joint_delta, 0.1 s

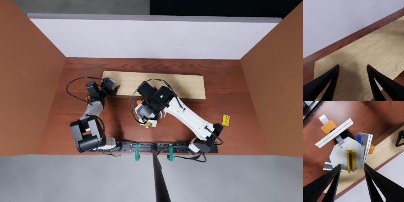R joints 52 101 107 -83 0 -91, 225 31 238, 14 17 -98, 60 77 22, 55. L joints 22 93 47 10 41 37, 421 285 139, 79 -41 -45, -53 -83 -18, 61. Camera 23 32 896, 34 -1 -94, 1 -100 1

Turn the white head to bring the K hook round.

R500500486505502499501 L507516547442440399501
